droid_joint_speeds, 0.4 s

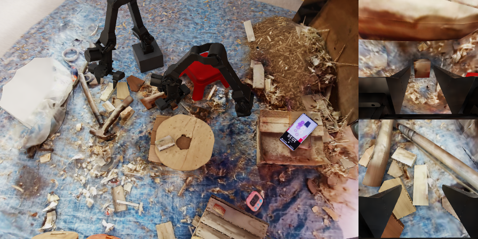R joints -72 98 32 -1 -13 -27, 305 -333 64, 42 16 -90, 35 -94 0, 86. L joints -23 125 67 -32 0 37, 148 5 17, -1 1 -100, -98 21 1, 50. Camera 706 525 1141, -39 -33 -86, -65 76 0

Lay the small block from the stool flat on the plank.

[0.00, 0.00, 0.00, 0.00, 0.00, 0.00, 0.00, 0.01, -0.01, -0.03, 0.04, 0.00, 0.00, 1.00]
